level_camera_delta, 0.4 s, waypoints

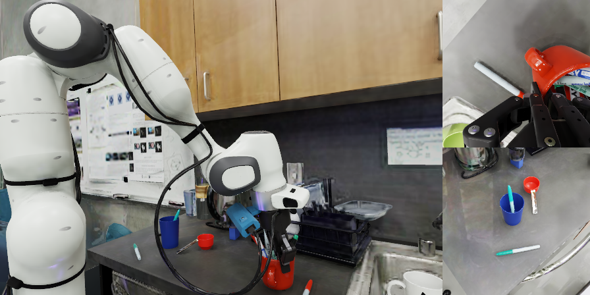R 142 306 613, 17 98 13, -19 -10 98, 9. Camera 372, 0 1 100, 100 5 0

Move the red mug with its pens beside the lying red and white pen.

R501505501500500498491
